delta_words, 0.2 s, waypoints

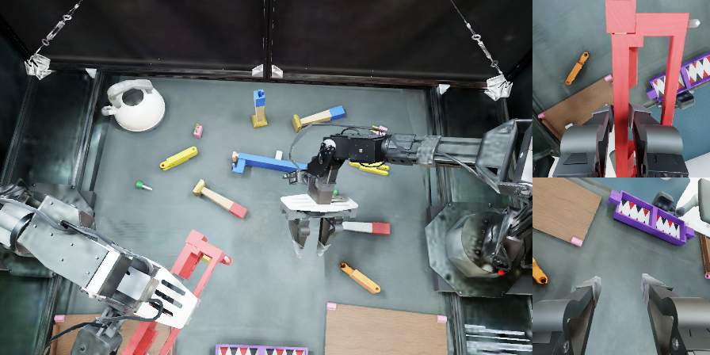R 96 805 141, -17 67 -72, -92 -37 -13, 39. L -143 658 59, 5 100 -1, 88 -5 -46, 14. Camera 924, 1 94 35, 100 -1 0

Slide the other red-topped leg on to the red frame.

R left 11 down 1 away 16 tipaway 10 ccw 4 tipleft 4 open 1 L right 0 close 14
